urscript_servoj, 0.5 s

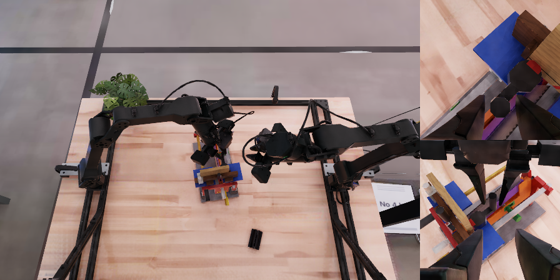R joints 7 75 71 -46 20 28, 20 -107 266, 28 65 -71, 89 -46 -7, 23. L joints 16 120 106 -57 22 46, 56 -19 166, -29 -41 -86, -82 58 0, 23. Camera -303 8 1029, 43 1 -90, 1 -100 -1
servoj([0.1231, 1.3047, 1.2438, -0.8003, 0.3543, 0.4898]) # right
rq_move(181) # right
servoj([0.2800, 2.0861, 1.8512, -0.9988, 0.3921, 0.8058]) # left
rq_move(183) # left

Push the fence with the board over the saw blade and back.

servoj([0.4604, 1.9499, 1.6194, -1.0527, 0.9629, 1.3415]) # right
rq_move(183) # right
servoj([0.2831, 1.9163, 1.7842, -1.0317, 0.3556, 0.7252]) # left
rq_move(110) # left
